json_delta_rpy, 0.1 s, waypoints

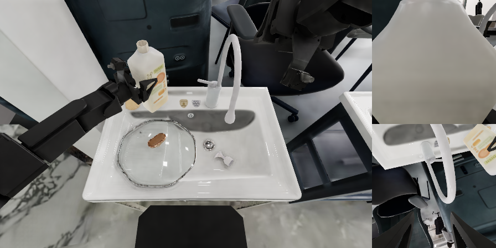R 528 -139 367, 58 18 -79, 5 96 26, 49. L 631 152 180, 76 -65 -9, -65 -76 0, 60. Base. Camera 217 26 568, 51 0 -86, 0 -100 0

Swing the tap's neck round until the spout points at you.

{"right": {"position": {"x": -35.8, "y": -37.2, "z": -2.4}, "rotation": {"roll": 7.5, "pitch": 3.4, "yaw": -12.0}, "grip": 0.50}, "left": {"position": {"x": 27.1, "y": -11.7, "z": -28.2}, "rotation": {"roll": -1.1, "pitch": 0.0, "yaw": 1.3}, "grip": 0.19}}
